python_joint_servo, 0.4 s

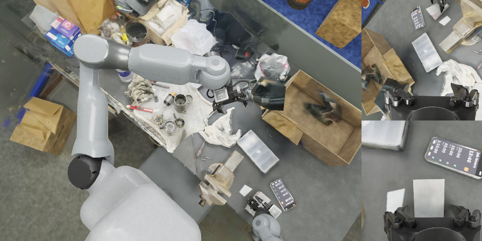R joints 60 17 -143 119 116 -9 31, 330 -364 37, 30 0 -96, 1 -100 0, 89. L joints 129 53 -107 -98 -27 15 63, 499 15 390, 17 -41 -90, -74 55 -39, 89. Camera 145 -20 1322, 19 17 -97, 66 -75 0
right.servo_j([1.048, 0.290, -2.498, 2.074, 2.020, -0.154, 0.543])
right.gripper.move(0.089)
left.servo_j([2.243, 0.922, -1.874, -1.703, -0.469, 0.267, 1.094])
left.gripper.move(0.089)

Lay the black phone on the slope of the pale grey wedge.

right.servo_j([1.446, 0.236, -2.713, 2.081, 1.964, -0.383, 0.464])
